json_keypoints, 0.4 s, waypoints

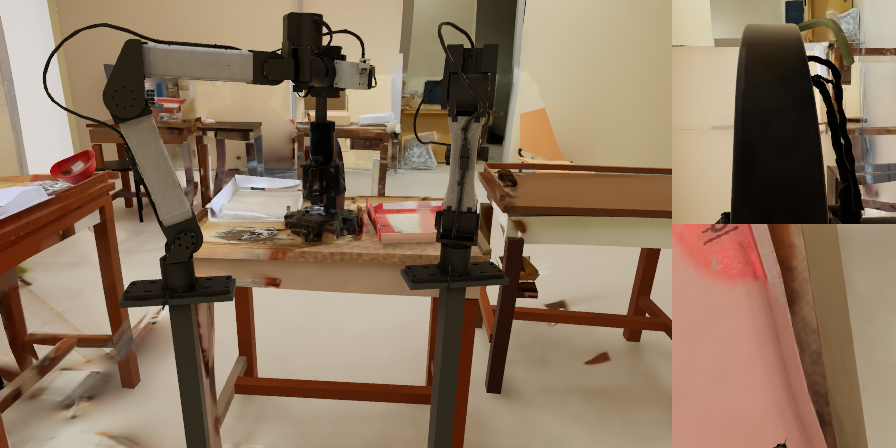R 257 -397 134, 24 -11 -96, -41 -91 0, 0. L 211 -69 404, 86 -50 -3, -1 5 -100, 26. Camera -873 83 413, 94 -12 -31, -13 -99 0
{"right": {"points": [227.9, -383.3, 249.6, 261.3, -387.7, 134.0, 253.0, -405.9, 134.0]}, "left": {"points": [107.8, -8.2, 408.0, 211.3, -67.4, 381.5, 211.7, -69.6, 427.0]}}

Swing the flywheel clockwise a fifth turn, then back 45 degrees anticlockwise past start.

{"right": {"points": [227.8, -383.3, 249.5, 261.4, -387.8, 133.9, 253.1, -406.0, 134.0]}, "left": {"points": [116.9, -87.1, 405.8, 226.8, -136.1, 387.6, 225.5, -137.2, 428.3]}}
